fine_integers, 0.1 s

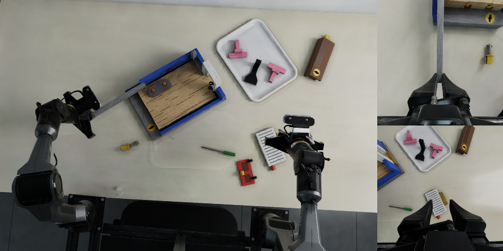R 281 -319 156, 40 0 -92, -2 -100 0, 41. L 314 314 58, 13 -22 -97, -81 -58 2, 12. Camera 127 -26 1315, 14 1 -99, 7 -100 0
28053,-31899,15621,-30750,267,-6405,4099,31425,31424,5753,26604,-13649,3258,1181

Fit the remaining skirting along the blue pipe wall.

28041,-31918,15595,-30755,261,-6399,4168,31927,31348,5909,26640,-13809,3287,0
